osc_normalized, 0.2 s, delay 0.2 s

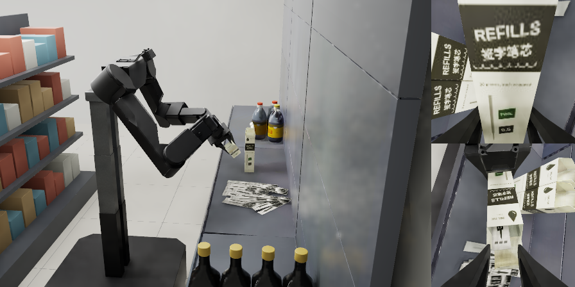R 421 55 171, 43 54 -72, 78 18 60, 33. L 435 195 94, 65 -33 -69, -76 -28 -59, 46. Camera 558 -1766 840, -10 93 -34, 99 10 0

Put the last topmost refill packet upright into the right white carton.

[-0.001, -0.001, -0.002, 0.000, 0.000, 0.000, 0.42, 0.000, 0.000, 0.000, 0.000, 0.000, 0.000, 0.17]
